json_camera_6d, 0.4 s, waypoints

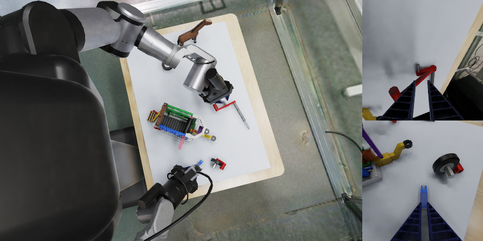R 62 199 964, 54 -40 74, 69 71 -12, 12. L 182 -87 968, 42 19 89, 83 -47 -29, 23. Camera 995, 0 -17 -99
{"right": {"position": [0.062, 0.199, 0.964], "rotation": [0.481, -0.581, -0.657, 0.694, 0.710, -0.119], "gripper": 0.012}, "left": {"position": [0.182, -0.087, 0.968], "rotation": [-0.359, -0.862, 0.358, 0.835, -0.468, -0.289], "gripper": 0.023}}

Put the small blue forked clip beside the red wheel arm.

{"right": {"position": [0.061, 0.198, 0.964], "rotation": [0.482, -0.580, -0.657, 0.694, 0.710, -0.117], "gripper": 0.000}, "left": {"position": [0.183, -0.087, 0.970], "rotation": [-0.371, -0.856, 0.359, 0.832, -0.478, -0.280], "gripper": 0.024}}
